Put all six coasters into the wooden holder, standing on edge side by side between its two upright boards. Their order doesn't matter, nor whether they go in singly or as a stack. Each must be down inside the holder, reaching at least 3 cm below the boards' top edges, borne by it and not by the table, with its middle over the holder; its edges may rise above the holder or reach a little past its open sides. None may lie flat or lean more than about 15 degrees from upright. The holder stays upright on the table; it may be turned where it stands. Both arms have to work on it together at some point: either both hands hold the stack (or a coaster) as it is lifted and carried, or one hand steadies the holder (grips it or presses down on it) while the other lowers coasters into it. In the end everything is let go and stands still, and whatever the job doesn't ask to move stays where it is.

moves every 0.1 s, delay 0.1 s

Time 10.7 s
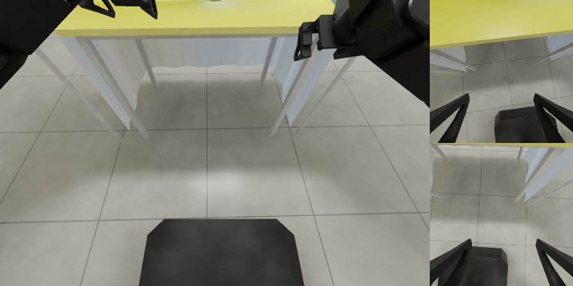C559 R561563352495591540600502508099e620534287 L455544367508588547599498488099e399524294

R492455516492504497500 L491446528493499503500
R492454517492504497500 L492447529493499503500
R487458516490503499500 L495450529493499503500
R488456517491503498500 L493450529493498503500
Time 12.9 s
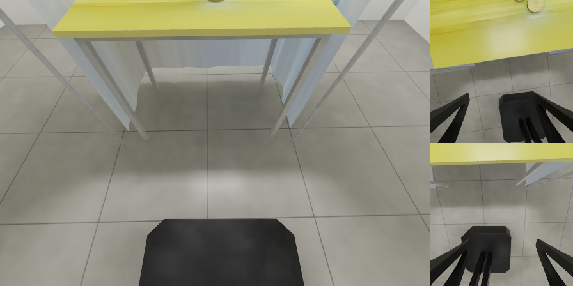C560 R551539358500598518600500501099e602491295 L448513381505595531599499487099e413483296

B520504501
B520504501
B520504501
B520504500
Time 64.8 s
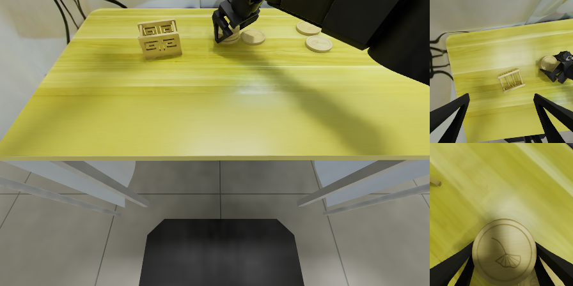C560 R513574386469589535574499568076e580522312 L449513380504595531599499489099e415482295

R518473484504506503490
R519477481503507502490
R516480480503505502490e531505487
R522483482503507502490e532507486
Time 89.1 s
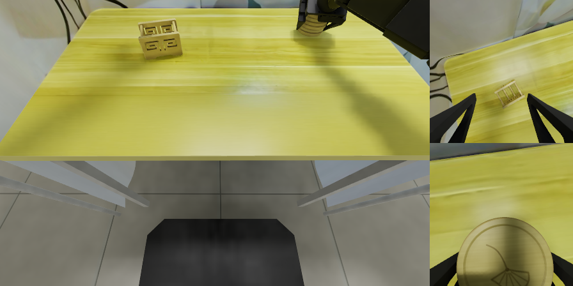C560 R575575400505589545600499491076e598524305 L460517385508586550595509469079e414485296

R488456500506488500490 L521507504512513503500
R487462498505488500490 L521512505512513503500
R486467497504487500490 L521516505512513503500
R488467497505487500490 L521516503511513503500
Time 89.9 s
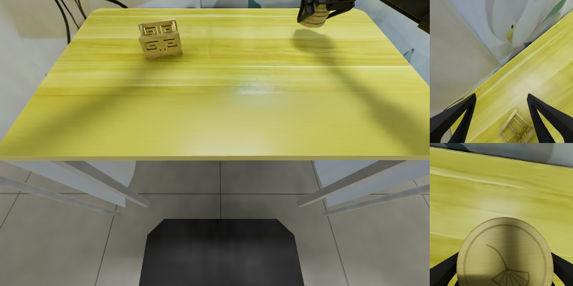C560 R569567394490589544597500523076e606520301 L479521392526561575576535445079e414491298

R487469497505488502490 L522515499512513504500e499516505
R490473495504488501490 L523514498512514503500e500517505
R490471496504488501490 L525515496510514502500
R490469496504488501490 L524511496511513503500
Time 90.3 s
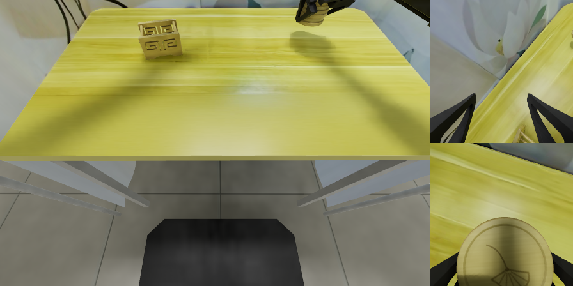C560 R566565391482589542592501538076e608520300 L487525392538547579562550440079e414496300

R489466497505488501490 L524511495512513503500
R490464498506489501490 L526516493511514503500
R491465498506489501490 L527519491510514504500
R490467497505488501490 L525516492511513504500
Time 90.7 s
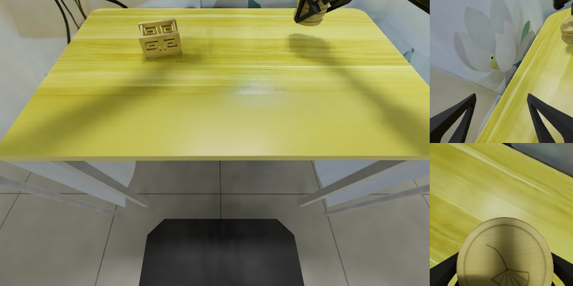C560 R563563388475589539585501553076e609519299 L495527392551533579549565442079e415499301

R491467497505489501490 L525513491512514503500
R493466498505489501490 L524514490511514503500e505514506
R493467498505489501490 L522515490511513504500e506515506
R495467499505491501490 L522513491511513502500
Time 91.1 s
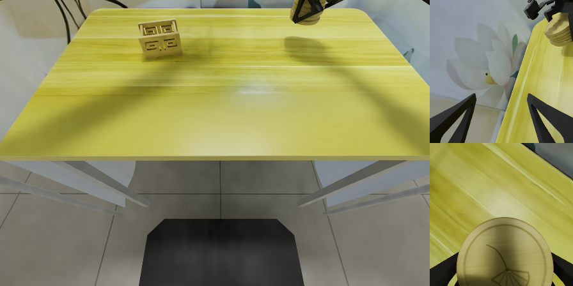C560 R559560384468589533574501567076e610518299 L504531388565521573534578447079e417502303

R493468498505490502490 L522509491512513502500
R491468498505489502490 L520510493512512503500
R492468499505490501490 L519514492511512504500
R490468499505490501490 L519515491511512504500
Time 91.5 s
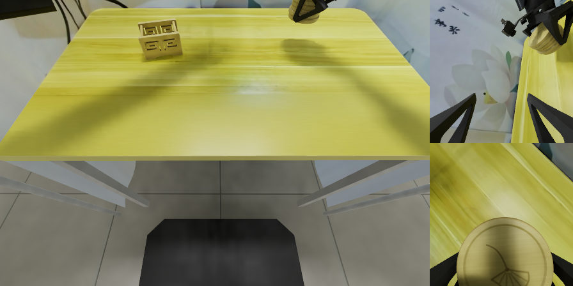C560 R557558381463588528564502577076e610517299 L513532384578511562521589458079e420506305

R490468498505489501490 L519513491512512503500
R489468498505489501490 L519513491512512503500
R487469498504489502490 L520514491512511503500
R486469498504489502490e493479503 L520513491512511503500
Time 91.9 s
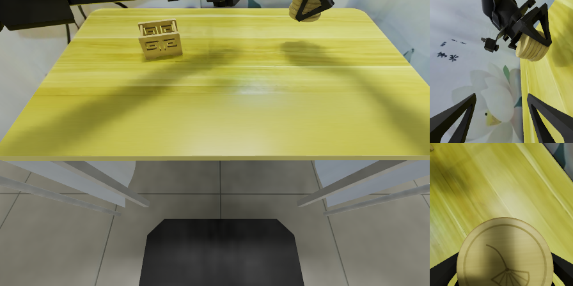C560 R554555377457588521549504587076e609515299 L521535379589502546509597477079e425509307

R490472502505494501490e495478502 L520514491511512503500
R497476504505498498490 L519513492512512503500
R497480503504499499490 L519513493512511503500
R497481503504499500490 L518513495510510503500
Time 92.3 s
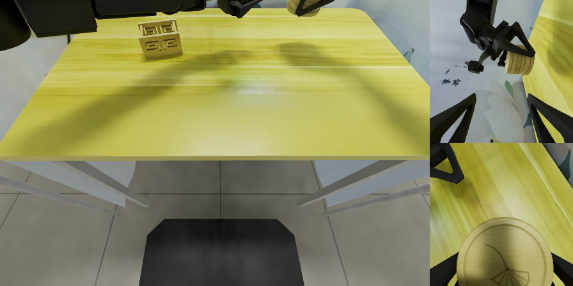C560 R553553377456588520547503588076e608512300 L528537375595499530504600492079e430511310

R497481503504499500490 L514511497507507503500
R497481503504499500490 L511510501503502502500e510511503
R497484502503499500490e498485499 L509508502e508511502
R497491500e498487500 L509506502500501499500
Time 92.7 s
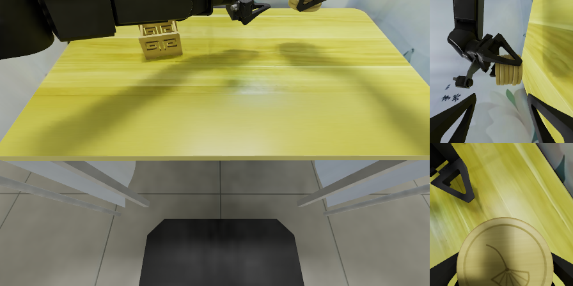C560 R552549378456587523547501588076e608510300 L533541374597500524500600499079e435513311

R500497499 L510504501
L509504502
L509505501
L509506500501501500500
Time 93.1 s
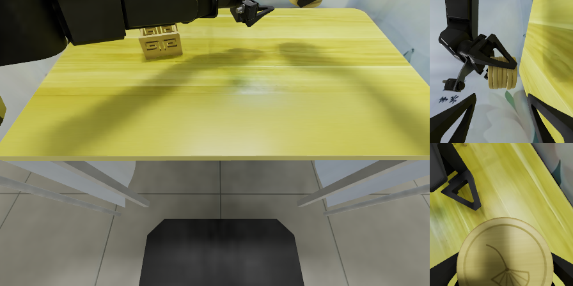C560 R552548378456587523546500589076e607508300 L536542375597500523500600500079e438515312

L508505499
L505504500
R499497500 L502503500
R499497501 L502503500
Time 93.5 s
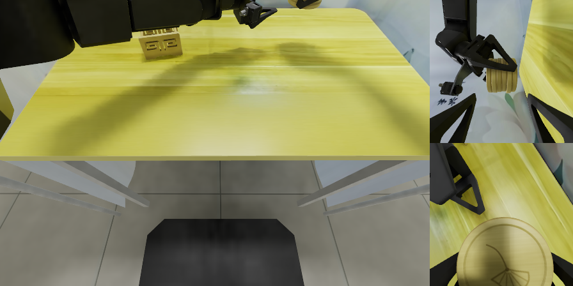C560 R552548378456587523546500589076e607508300 L537542375597500523500600500079e440516312

R500498501 L502503500
L502503500
L502502499
hold
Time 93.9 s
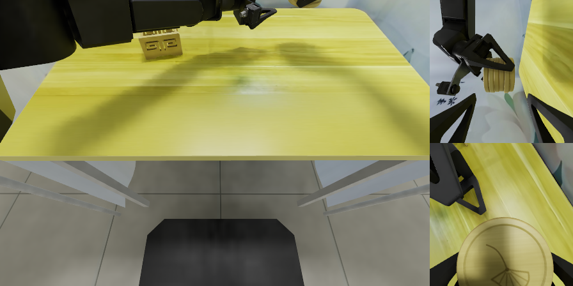C560 R552548378456587523546500589076e607508300 L537543375597500523500600500079e440516312

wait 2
L507496500
L513493500
L516492501
L515493503
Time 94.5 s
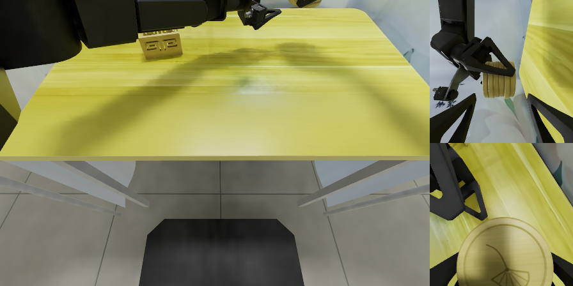C560 R552548378456587523546500589076e607508300 L543543374598500521500600500079e443516313

L507494505
L505495505
L506495505
L508495504
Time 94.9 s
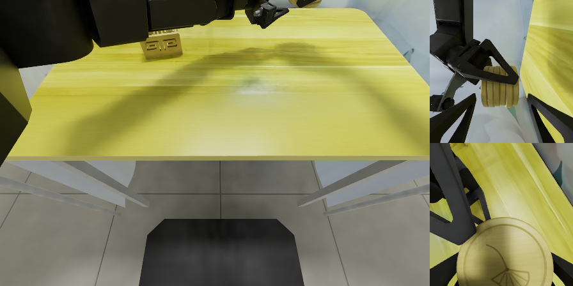C560 R552548378456587523546500589076e607508300 L545542375598500522500600501079e447516313

L506495502
L504496503
L503496505
L506496504
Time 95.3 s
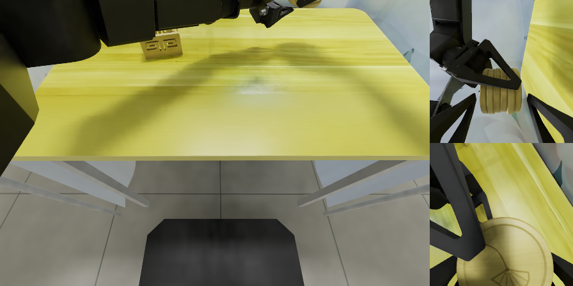C560 R552548378456587523546500589076e607508300 L548542376598500522499600501079e449516314

L507496503
L504496502
L500497502
L498497503
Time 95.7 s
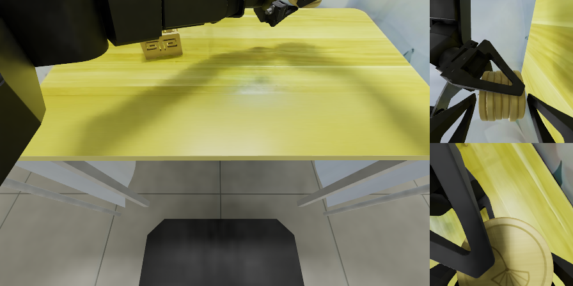C560 R552548378456587523546500589076e607508300 L550542376598500521500600501079e451516314

L498497502
L498497503499499499463
L498497502499499499463
L498498502500499500477
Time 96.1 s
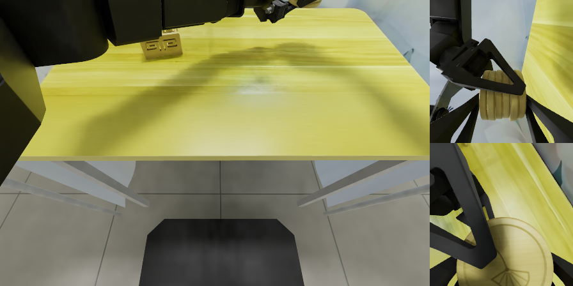C560 R552548378456587523546500589076e607508300 L550542376598500522500600500056e451516314

L499498501500500499487
L499498500500500499488
L498498502500499500488
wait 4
R493496499 L492494500
R486492498 L484488501
R480488498 L478483501
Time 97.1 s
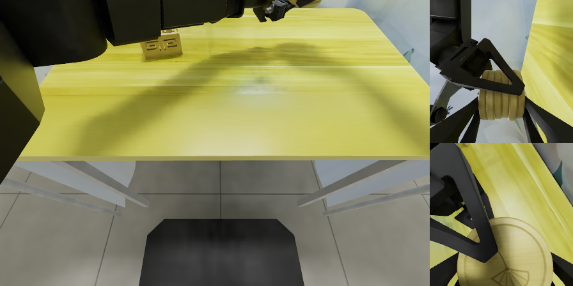C560 R550547378456587522546500589076e607507300 L548541376598500522500600500055e449516314

R480485499 L479481501
R481486499 L480482500
R481487498 L480483500
R481487498 L480483500
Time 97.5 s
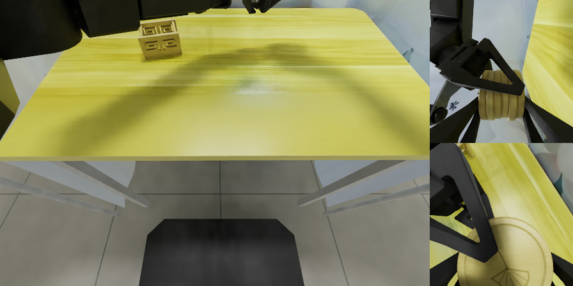C560 R542542377456587523546500589076e604505301 L540536375598500522500600500055e442512312

R481487498 L480483500
R488492499500499500525e493489502 L487487501
R495497499500499500525e497492500 L494491501
R501500500500500498518 L499495500
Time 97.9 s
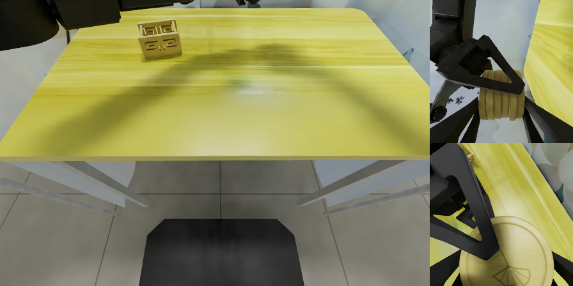C560 R537538377455587523545500589097e602503302 L535533376597500523500600499055e437510311

R501503500 L500495500
R500503500 L500495500
R500502500 L500495500
L500495500
L487495507
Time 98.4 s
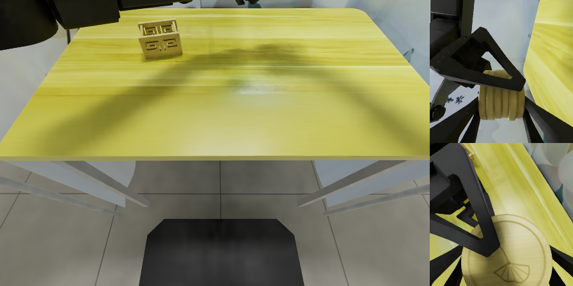C560 R538539377456587522546500589099e601502302 L535533376597500523500600500055e437510311

L474495515
L475497518
L470498517504499503490
L469500509507505507490
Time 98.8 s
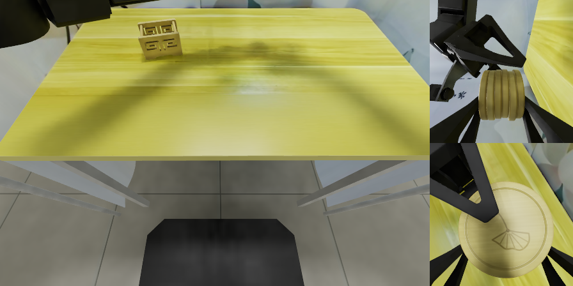C560 R538539377456587522546500589099e601502302 L527532378598501519499600501055e434509310

L472501510507503507490
Re499492499 L472502510508502508490e490497497
Re499492499 L474505502510506511490e492496497
R501497500 L474501502509507510490
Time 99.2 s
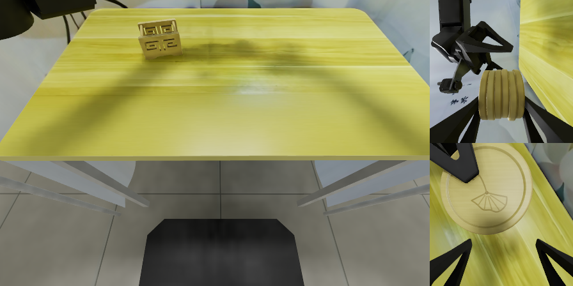C560 R538540377457587522546500589099e601501302 L518533379599511510488598513055e431507309

R499495501 L473501503512507513490
R499496501 L473501504512506512490
R499497500 L473504502511506512490
R499498500 L472506502511506513490
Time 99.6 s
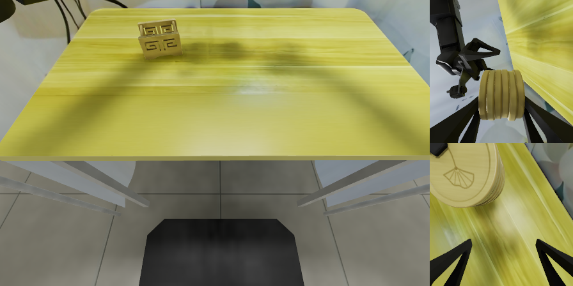C560 R538539377457587523546500589099e601500302 L507533377596529500473590535055e430502308

L472505502511507513490
L472503503511507512490
L472503503511506512490
Re499493499 L472504502511506513490
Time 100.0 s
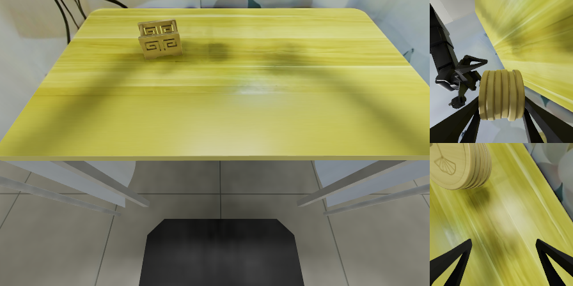C560 R538539377456587523546500589099e601500302 L499534376590544494465579550055e429500308

Re499493499 L471504502511507513490
R503501500 L472503502511507512490
L473504502511506512490
R486506497502500504460 L472503501510506512490
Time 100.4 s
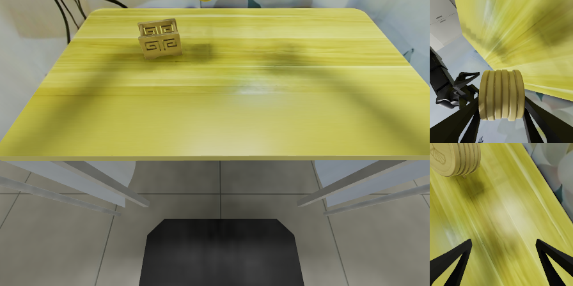C560 R538539377456587523546500589099e601499302 L489535375579560491460563567055e429497307

R472511495503500507460 L471503501510507513490
R462515486502497507460 L475503502510505511490
R461516485502497507460 L479502502508504509490
R459511485503497507460 L480503500507505509490
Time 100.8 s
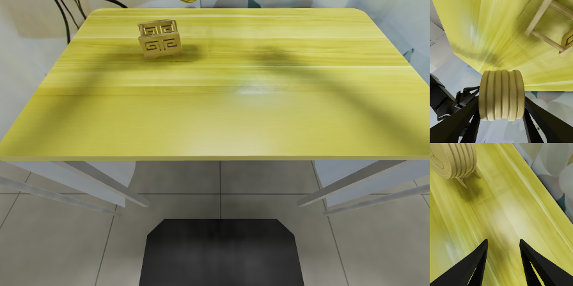C560 R527542377448581529548500588032e600501303 L481536374569572493460546579055e428494306

R458509484504497508468 L481503501507504509490
R457510483504496509487 L480503501507504509490
R459513483503496508500e495523506 L479502501507504509490
R460513484504497510500e495527506 L479502501508504509490
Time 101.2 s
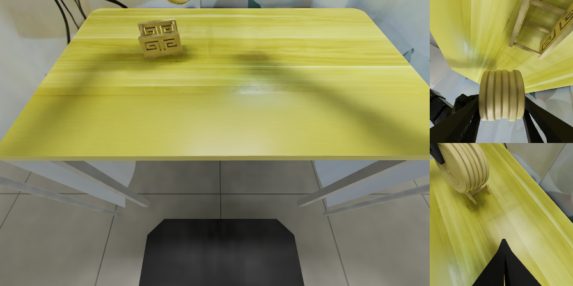C560 R513544374440572534548498588000e599507304 L474537373559581495462533586055e427491304

R458512483505497513500 L480503500508505509490
R465512483504497510500 L482502499506505508490
R464511482505497512500 L482503498507506509490
R462511483507497514500 L479504498509506511490
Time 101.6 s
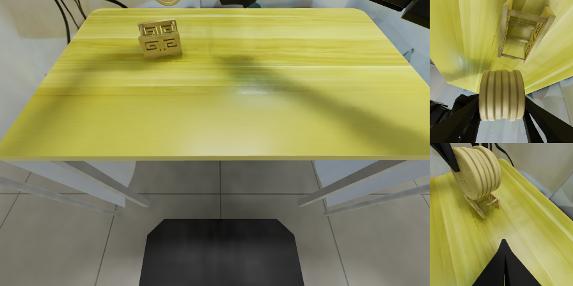C560 R499547371428557540548498588000e597516306 L468538373548588501467518593055e425488303

R471513482503496510500 L482502498506504508490
R473512484502497509500e492527503 L484503497505504507490
R474505489505499510500e492526502 L487508498506505507490e489502496
R473509486503498510500 L487507496504505507490e487503496
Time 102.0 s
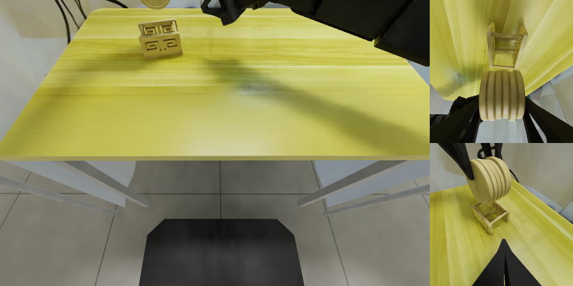C560 R489550367420542543547498588000e594525307 L460539373535593507472503596055e423486301

R479508486502497507500 L493504497503504502490
R486506492501498505500 L497511498
R489506497501499503500 L499514498
R489508498500500502500 L499515498
